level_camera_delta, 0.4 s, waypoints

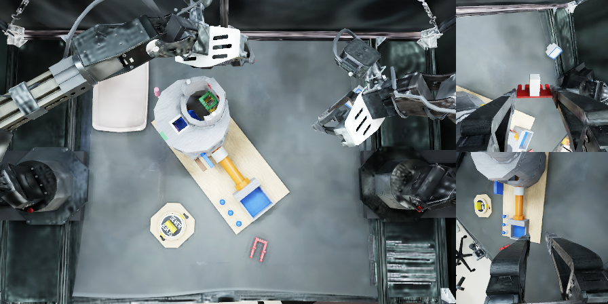R 186 556 114, -55 84 1, 64 41 65, 19. L 35 579 246, 66 73 19, 75 -63 -20, 42. Camera 846, 2 99 10, 100 -2 0

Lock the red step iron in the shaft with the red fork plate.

R469528445427531490507 L502483371480530503458
